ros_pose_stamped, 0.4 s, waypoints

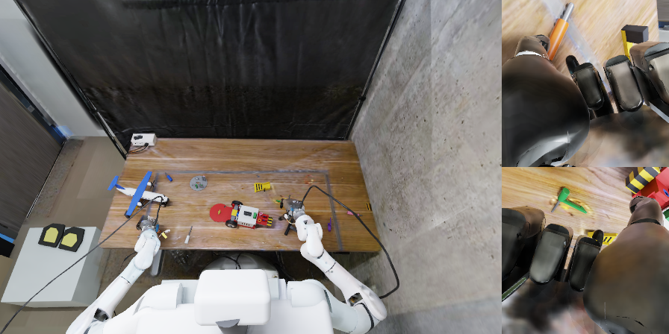R 428 -211 154, 7 24 -97, -96 26 0, 47, tips -32 -133 241, -29 -191 242, -7 -144 142, 13 -146 138, 32 -150 128. L 372 467 36, -12 48 -87, 97 24 0, 27, tips -33 150 231, -34 187 232, -12 152 144, 5 158 133, 24 162 123. Camera -106 -29 1373, 55 -2 -83, -2 -100 2
right_pose: {position: {x: 0.4279, y: -0.2106, z: 0.1539}, orientation: {x: -0.601, y: 0.789, z: 0.078, w: 0.101}}
right_gripper: {position: 0.0475}
right_thumb: {thumb_x: -0.0320, thumb_y: -0.1326, thumb_z: 0.2407}
right_index: {index_x: -0.0294, index_y: -0.1907, index_z: 0.2421}
right_middle: {middle_x: -0.0075, middle_y: -0.1441, middle_z: 0.1418}
right_ring: {ring_x: 0.0125, ring_y: -0.1460, ring_z: 0.1376}
right_little: {little_x: 0.0322, little_y: -0.1497, little_z: 0.1281}
left_pose: {position: {x: 0.3717, y: 0.4673, z: 0.0362}, orientation: {x: -0.596, y: -0.760, z: -0.159, w: 0.204}}
left_gripper: {position: 0.0272}
left_thumb: {thumb_x: -0.0327, thumb_y: 0.1504, thumb_z: 0.2312}
left_index: {index_x: -0.0338, index_y: 0.1868, index_z: 0.2322}
left_middle: {middle_x: -0.0122, middle_y: 0.1524, middle_z: 0.1439}
left_ring: {ring_x: 0.0053, ring_y: 0.1584, ring_z: 0.1330}
left_little: {little_x: 0.0241, little_y: 0.1625, little_z: 0.1231}

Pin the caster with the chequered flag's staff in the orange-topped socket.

right_pose: {position: {x: 0.4278, y: -0.2107, z: 0.1537}, orientation: {x: -0.602, y: 0.789, z: 0.078, w: 0.102}}
right_gripper: {position: 0.0503}
right_thumb: {thumb_x: -0.0319, thumb_y: -0.1328, thumb_z: 0.2407}
right_index: {index_x: -0.0293, index_y: -0.1904, index_z: 0.2421}
right_little: {little_x: 0.0321, little_y: -0.1497, little_z: 0.1280}
left_pose: {position: {x: 0.3746, y: 0.4801, z: 0.0235}, orientation: {x: -0.596, y: -0.760, z: -0.160, w: 0.204}}
left_gripper: {position: 0.0267}
left_middle: {middle_x: -0.0122, middle_y: 0.1523, middle_z: 0.1440}
